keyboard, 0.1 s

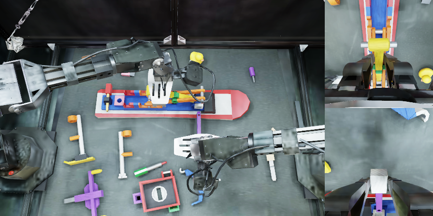R 80 798 183, 1 96 27, -100 0 3, 23. L -34 746 325, 5 100 0, 2 0 100, 15. Camera 849, -4 94 35, 100 4 0

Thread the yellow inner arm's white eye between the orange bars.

R> x23 L> x15
